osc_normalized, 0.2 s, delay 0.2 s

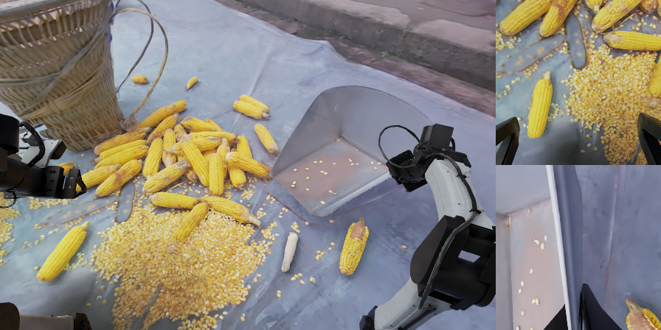R 415 -501 213, 60 -11 -80, -74 -46 -49, 3. L 277 399 305, 47 1 -88, 1 -100 -1, 98. Camera -119 -35 798, 70 -2 -72, -1 -100 2

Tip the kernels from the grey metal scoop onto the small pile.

[-0.028, 0.112, 0.045, -0.027, -0.017, 0.019, 1.00, 0.000, 0.000, 0.000, 0.000, 0.000, 0.000, -1.00]
